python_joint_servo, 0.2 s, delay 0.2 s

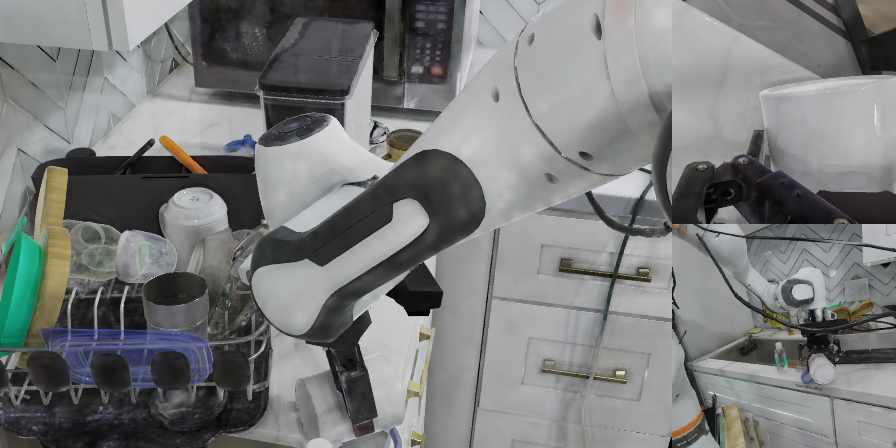R joints 7 -5 -8 -139 -12 130 -58, 454 -35 32, -7 -16 -98, -91 42 0, 87. Camera -69 412 689, 66 -53 -53, -63 -78 0
arm.servo_j([0.121, -0.095, -0.132, -2.430, -0.201, 2.266, -1.012])
arm.gripper.move(0.087)

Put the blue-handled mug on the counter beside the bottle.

arm.servo_j([0.121, -0.100, -0.131, -2.431, -0.203, 2.265, -1.012])
